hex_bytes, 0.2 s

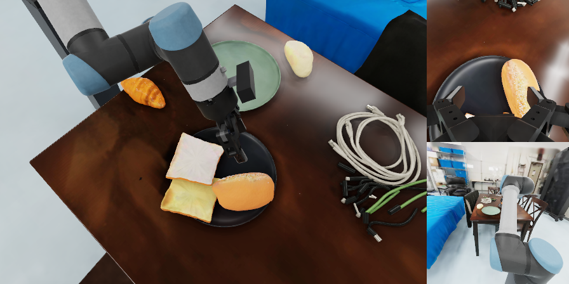R 61 547 272, 43 84 -32, -6 -33 -94, 85. Camera 652, 0 89 45, 100 0 0

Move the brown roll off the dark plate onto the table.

6E09A180883688A66B000
